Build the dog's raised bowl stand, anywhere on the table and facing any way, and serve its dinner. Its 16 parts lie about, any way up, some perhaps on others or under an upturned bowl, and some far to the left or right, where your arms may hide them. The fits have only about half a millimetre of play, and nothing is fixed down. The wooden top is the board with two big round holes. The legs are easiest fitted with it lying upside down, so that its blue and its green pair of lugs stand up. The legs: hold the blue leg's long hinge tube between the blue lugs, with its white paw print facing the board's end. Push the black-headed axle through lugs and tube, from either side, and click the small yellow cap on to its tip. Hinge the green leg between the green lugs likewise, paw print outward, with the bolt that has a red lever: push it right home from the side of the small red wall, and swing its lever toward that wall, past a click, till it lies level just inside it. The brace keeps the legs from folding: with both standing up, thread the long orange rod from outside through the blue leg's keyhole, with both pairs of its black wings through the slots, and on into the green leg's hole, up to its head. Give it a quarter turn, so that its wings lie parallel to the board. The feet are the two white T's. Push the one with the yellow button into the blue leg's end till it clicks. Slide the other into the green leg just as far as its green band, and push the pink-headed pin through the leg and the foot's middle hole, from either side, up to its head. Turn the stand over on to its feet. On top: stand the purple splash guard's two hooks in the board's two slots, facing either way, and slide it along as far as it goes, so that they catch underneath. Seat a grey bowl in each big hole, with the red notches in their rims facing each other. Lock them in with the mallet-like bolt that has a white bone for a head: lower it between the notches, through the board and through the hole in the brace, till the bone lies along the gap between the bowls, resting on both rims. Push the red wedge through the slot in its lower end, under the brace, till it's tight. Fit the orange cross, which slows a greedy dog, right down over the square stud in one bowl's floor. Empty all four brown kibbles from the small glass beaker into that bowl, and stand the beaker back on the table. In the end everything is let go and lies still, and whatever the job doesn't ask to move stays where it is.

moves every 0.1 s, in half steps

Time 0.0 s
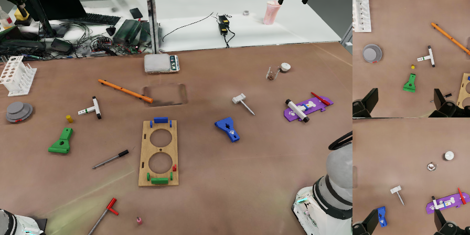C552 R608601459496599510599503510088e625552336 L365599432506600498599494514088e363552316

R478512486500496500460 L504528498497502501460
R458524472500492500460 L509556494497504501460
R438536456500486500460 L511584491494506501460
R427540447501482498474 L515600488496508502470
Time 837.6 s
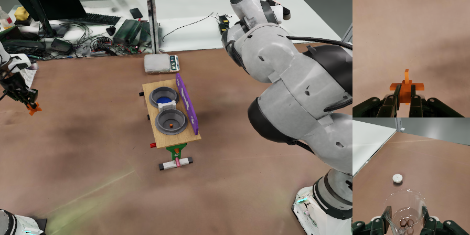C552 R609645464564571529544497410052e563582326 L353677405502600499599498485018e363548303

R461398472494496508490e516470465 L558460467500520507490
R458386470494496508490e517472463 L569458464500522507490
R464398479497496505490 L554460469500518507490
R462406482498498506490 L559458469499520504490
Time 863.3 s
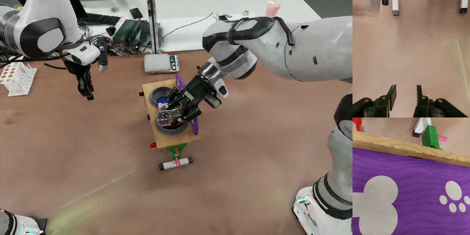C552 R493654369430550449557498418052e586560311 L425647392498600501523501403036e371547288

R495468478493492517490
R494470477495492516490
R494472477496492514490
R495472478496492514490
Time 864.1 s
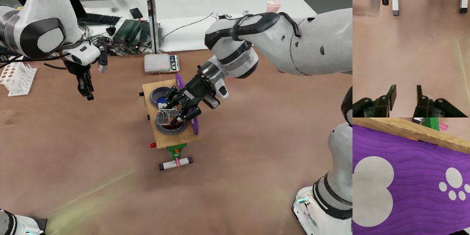C552 R492650366428543446560500420052e589558314 L425647392498600501523501403036e371547288

R504502498
R504508498
R504510498
R503510499
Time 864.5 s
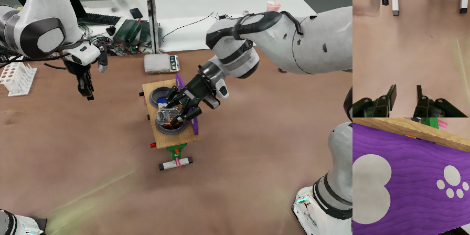C552 R493650366427542446560500420052e590557314 L425647392498600501523501403036e371547288

R503510499
R502508501
R502508501
R502508501
R502508501
R501506503
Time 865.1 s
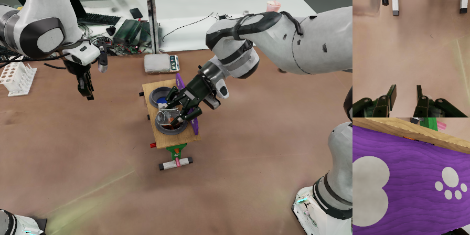C552 R493650365428543445560500420052e590557314 L425647392498600501523501403036e371547288

R501506503
R498504503
R498504503
hold
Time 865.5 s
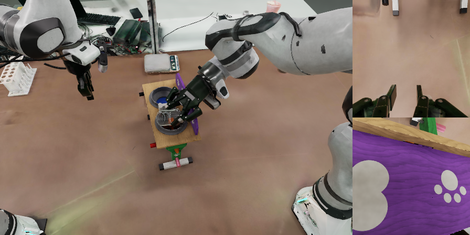C552 R493651365429544445561499420052e590558314 L425647392498600501523501403036e371547288

hold
R496496502
R496494502
R497494501
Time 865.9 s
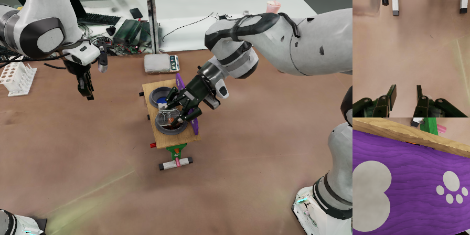C552 R493651366429544446561500421052e589558314 L425647392498600501523501403036e371547288

hold
hold
hold
hold
hold
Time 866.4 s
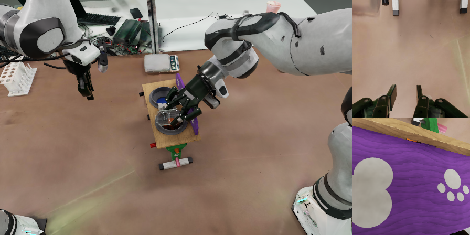C552 R493651366429544446561500421052e589558313 L425647392498600501523501403036e371547288

hold
hold
R499498497504500493490
R496496495510500485490
R493494493520500473490
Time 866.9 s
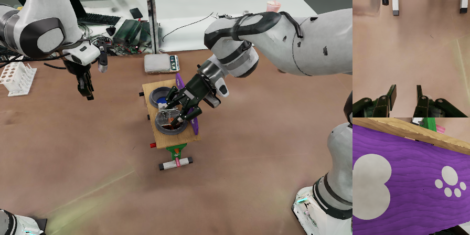C552 R493650366430546446561499420052e590558312 L425647392498600501523501403036e371547288

R488490492528500466490
R484486492534500460490
R483486493535500458490
R487490498537500455490
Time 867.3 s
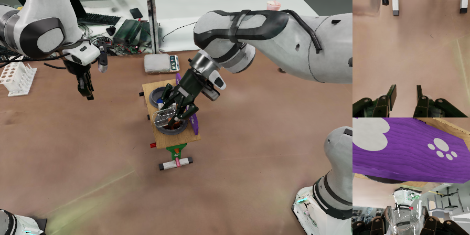C552 R491647363442566453561498421052e592557303 L425647392498600501523501403036e371547288

R489496502540502454490
R493496507541502453490
R494496508543502454490
R495496511541502453490
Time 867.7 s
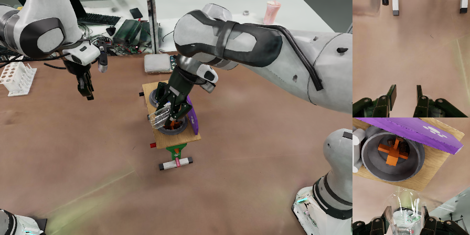C552 R489645362459585467561499420052e588562291 L425647392498600501523501403036e371547288

R496494509540500454490
R499496509537500455490
R502498508535500454490
R503502509535500454490
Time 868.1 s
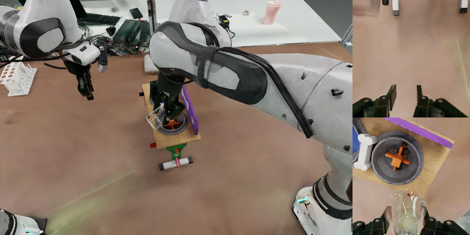C552 R488643361478596484560500420052e583569283 L425647392498600501523501403036e371547288

R502504511534500453490
R502504516535500451490
R502504518535500451490
R503506521526500464490
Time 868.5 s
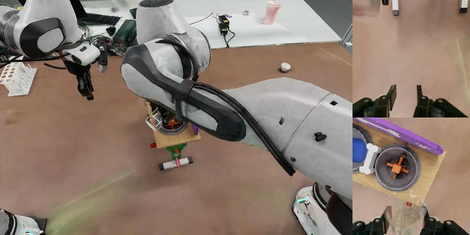C552 R488642360497600499560501420052e578575279 L425647392498600501523501403036e371547288

R500508522515500477490
R505510522506500487490
R508508520501500491490
R508506517
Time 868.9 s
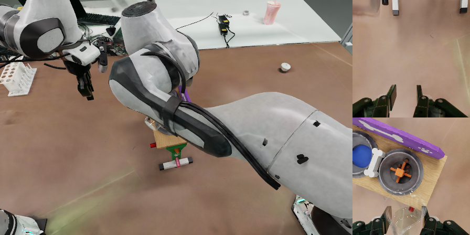C552 R488642361505600507560502420052e574580278 L425647392498600501523501403036e371547288

R507506512
R502506508
R501504503
hold
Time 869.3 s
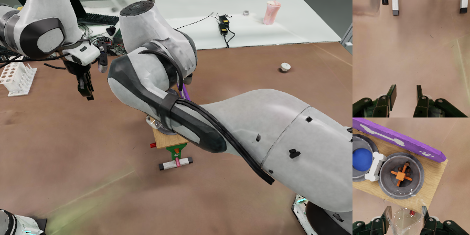C552 R488643363508600506560500420052e572580280 L425647392498600501523501403036e371547288

hold
R501498496
hold
hold
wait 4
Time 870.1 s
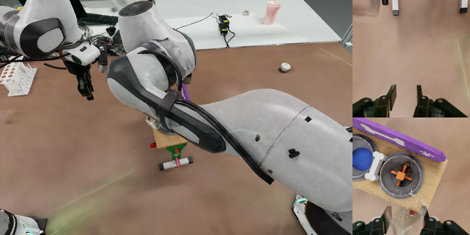C552 R488643363508600506560500420052e572580280 L425647392498600501523501403036e371547288

hold
hold
hold
hold
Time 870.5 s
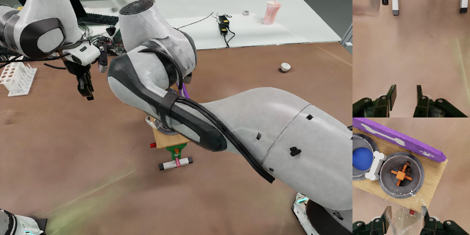C552 R488642363508600506561500420052e573580280 L425647392498600501523501403036e371547288

R502504497
R501504498
R503504499
R502504501
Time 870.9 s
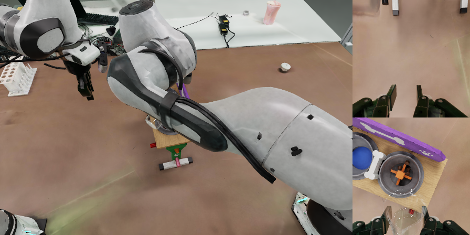C552 R488642362508600505561500421052e573579280 L425647392498600501523501403036e371547288

R502504501
hold
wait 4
R503472507
R508444510
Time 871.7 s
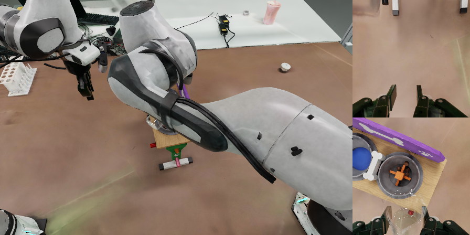C552 R489642363508600505561500420052e573579280 L425647392498600501523501403036e371547288

R536416533504502498490
R561396552504502493490
R575406561503502492490
R576426560501502491490
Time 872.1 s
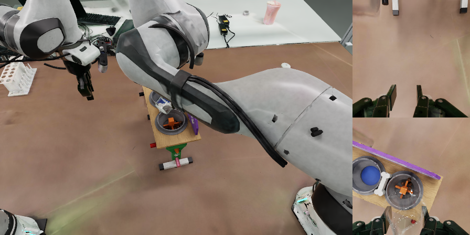C552 R498630370511599509559501420052e575576282 L425647392498600501523501403036e371547288

R570446558501502491490
R549466542502502494490
R551478543503502492490
R558482546504502491490
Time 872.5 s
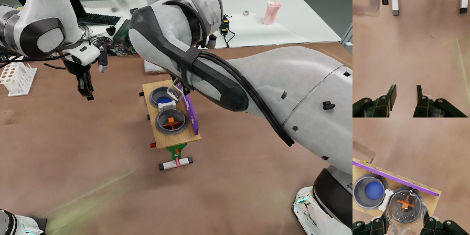C552 R507626378514599509559499419051e576573285 L425647392498600501523501403036e371547288

R568482552505502489490
R555484544506502492490
R557484547506502492490
R561484552506502492490
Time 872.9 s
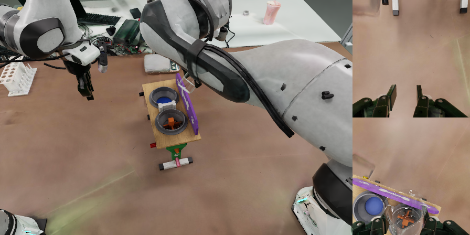C552 R516625385518598510558498418051e576572286 L425647392498600501523501403036e371547288

R568482560507502490490
R553484550507502493490e483514503
R555484555507502493490e481516504
R558484557510502492490
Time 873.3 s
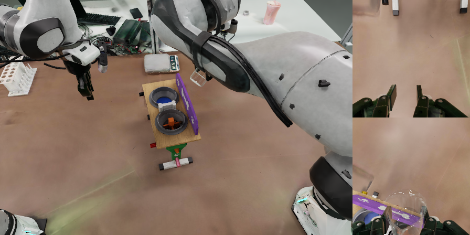C552 R524624391521597510557496418051e576572287 L425647392498600501523501403036e371547288

R567482566512502489490
R553484557511502491490
R557484559514502490490
R559484563515502488490
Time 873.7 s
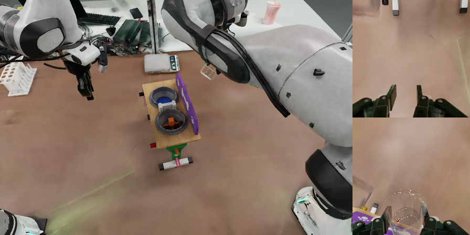C552 R534623399525596511556495417051e575572290 L425647392498600501523501403036e371547288

R569484570516502487490
R555484558514502490490
R558482560513504487490
R563482564513504487490
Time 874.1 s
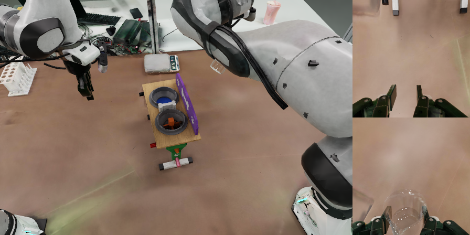C552 R543624407529595513555495416051e575572292 L425647392498600501523501403036e371547288

R571480571515504484490
R556482561515502488490e465532506
R560482561516502487490
R563480564515502484490
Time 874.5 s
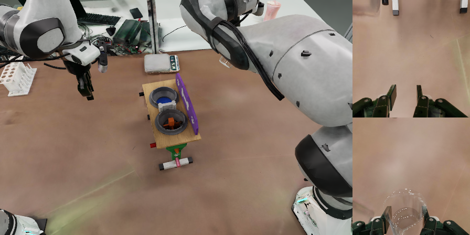C552 R552624415532593515554495416051e573572295 L425647392498600501523501403036e371547288

R573480570517504482490
R561480560515504484490
R562480562515504484490
R565482565517504482490
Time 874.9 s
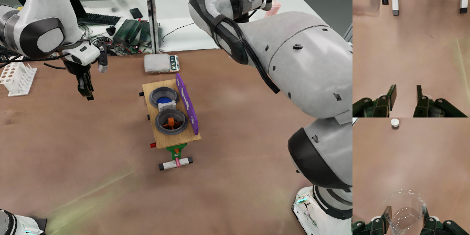C552 R560623422536592516553495415051e572572298 L425647392498600501523501403036e371547288

R572482572518504481490
R558484560515504481490
R562486562515504481490
R565486565516504479490
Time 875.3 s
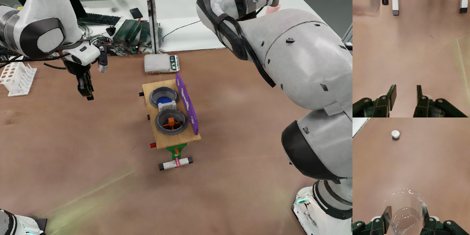C552 R570623430541589519551495414051e570573302 L425647392498600501523501403036e371547288

R574486573516504479490
R563486561515504481490
R565488562513504480490e455548528
R568488564514504478490e453550531
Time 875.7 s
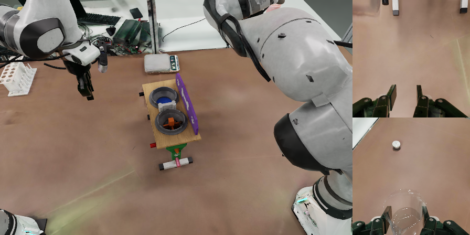C552 R579624438545587521550496413051e569574306 L425647392498600501523501403036e371547288

R575490571515504477490
R563490561514504478490
R567492561513504480490
R571494564514504478490
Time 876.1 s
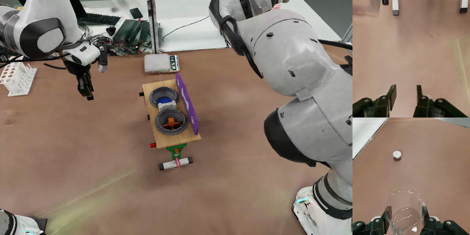C552 R588626446549584524549496413051e566576311 L425647392498600501523501403036e371547288

R578496571514504478490
R566494560512504479490
R568498560512504479490
R569502562512504479490
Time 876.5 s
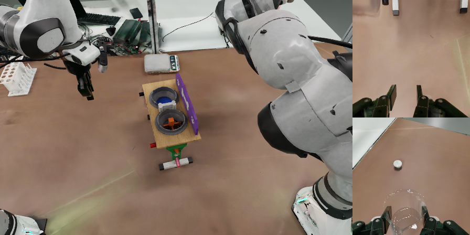C552 R597629453553581526548496412051e565578316 L425647392498600501523501403036e371547288

R576506570513504477490
R565502557512506479490e463558545
R570508558512506479490e462562550
R570512561512506479490
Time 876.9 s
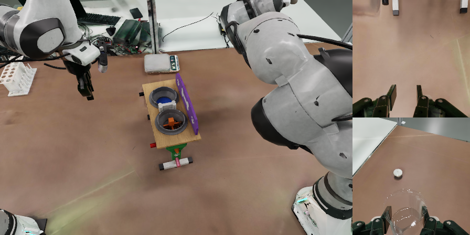C552 R606632460558577527546497411051e563581323 L425647392498600501523501403036e371547288

R573520567513504477490
R561516557510504481490
R562526555510504481490
R562534555512504482490
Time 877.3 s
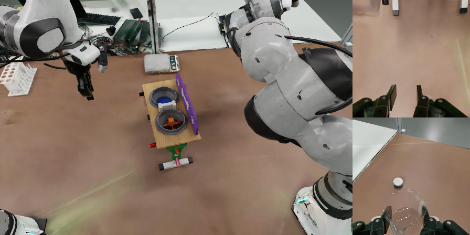C552 R613637467563573528545496411051e561585329 L425647392498600501523501403036e371547288

R566542560512506482490
R557534552512506486490
R555544548513508484490
R550554548514508486490
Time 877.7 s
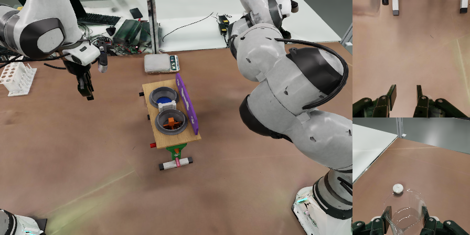C552 R620645472566569529545494411051e560590335 L425647392498600501523501403036e371547288

R549566549514508486490
R545554541515508488490
R547560538516510487490e471596541
R545566534516510487490e472602539
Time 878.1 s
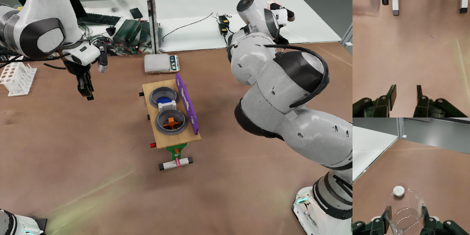C552 R623653476569566530545495411051e559595339 L425647392498600501523501403036e371547288

R545578534516510487490
R541564529514510486490
R544568531514510486490
R546570533514508486490
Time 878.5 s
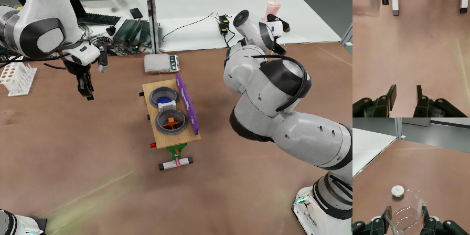C552 R626666478573561531543495410051e556605343 L425647392498600501523501403036e371547288

R545580537515508488490
R542566535514508490490
R543570536514508490490
R544574539514508490490
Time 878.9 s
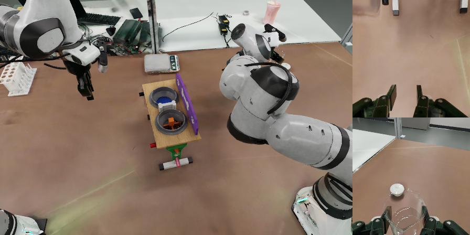C552 R629677480575558532542496409051e555612346 L425647392498600501523501403036e371547288

R546584540514508490490
R543570536512508489490
R545576534512508489490
R544576531512508489490
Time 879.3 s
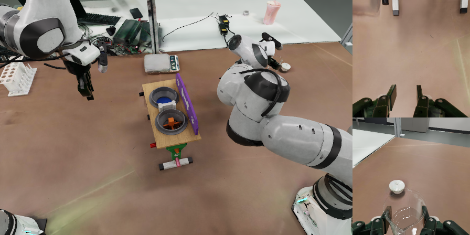C552 R631687482577555532541496409051e555620350 L425647392498600501523501403036e371547288

R541578529513508492490
R542574528513506492490
R541558525510506492490e516558534
R539548521509506494490e517544533
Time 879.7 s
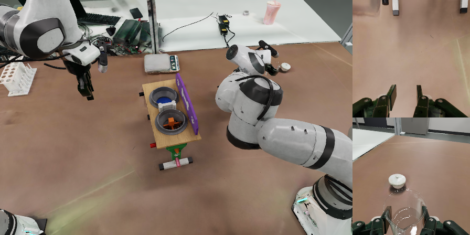C552 R632696484578553533540497409052e556627352 L425647392498600501523501403036e371547288

R538540518508506496490
R537532517508506496490
R538528515506506494490
R539526514506506494490e517520528
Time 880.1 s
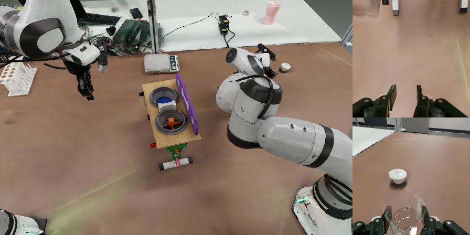C552 R631701484578553533540498409052e557628353 L425647392498600501523501403036e371547288

R540526512504506493490e517518528
R540528512506506494490
R539524509505506496490
R538518511505508496490
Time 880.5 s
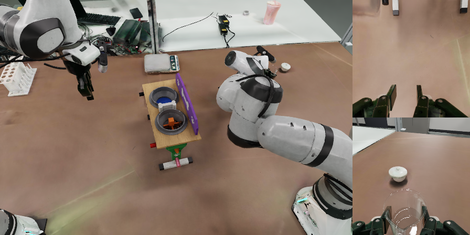C552 R631704485578552534541498409052e557629354 L425647392498600501523501403036e371547288

R539514509505508496490e516506527
R539512509505508496490e516506527
R541514508504508498490
R537512505503506499490
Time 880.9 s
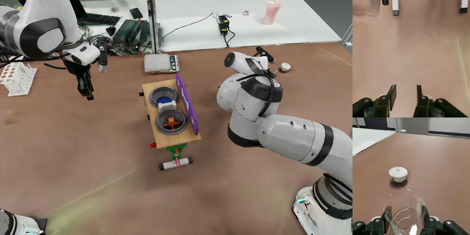C552 R632704485579551534541498409052e558629355 L425647392498600501523501403036e371547288

R537510505503506499490
R536508504503508499490
R536508504503508499490
R531508504503506499490
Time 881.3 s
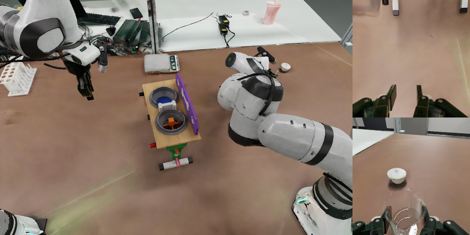C552 R634705486580550533539499408052e558629356 L425647392498600501523501403036e371547288

R521506504
R511504502
hold
R496500499
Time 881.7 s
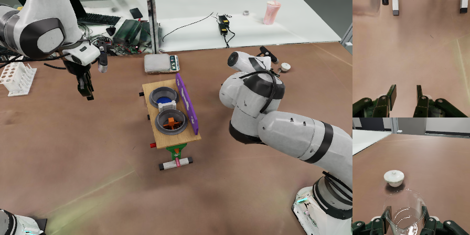C552 R637705486580550532538499407052e560629358 L425647392498600501523501403036e371547288

R494500498
R497500498
R498500496
hold
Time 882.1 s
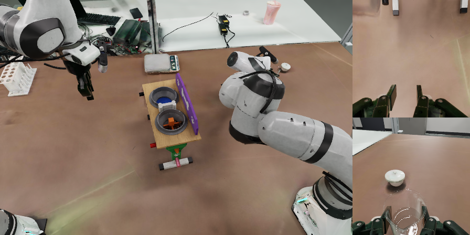C552 R636705487580550533538499408052e559629358 L425647392498600501523501403036e371547288

hold
R502500497
R502500497
R505500496
R505500496
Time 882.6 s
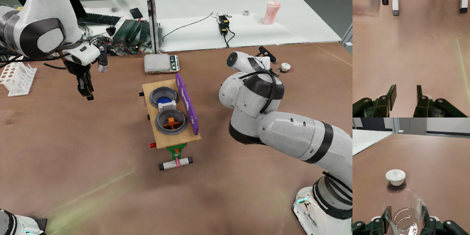C552 R636705487580550533538499408052e559629358 L425647392498600501523501403036e371547288

R505500496500502500518
R505500496500502500518
R505500496500502500518
R505500496500500500514
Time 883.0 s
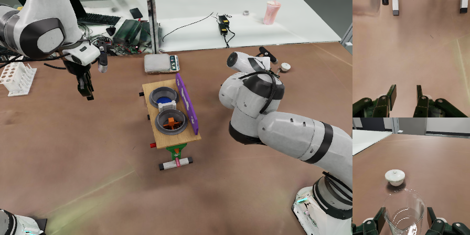C552 R636706486580550533538499407069e559629358 L425647392498600501523501403036e371547288

hold
hold
hold
R496498502
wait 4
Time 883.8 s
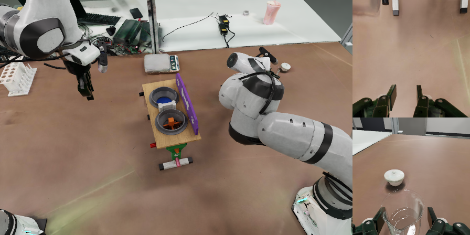C552 R636706486580550533538499408069e559630357 L425647392498600501523501403036e371547288

hold
R489480495
R475462491
R457432481
R441412470
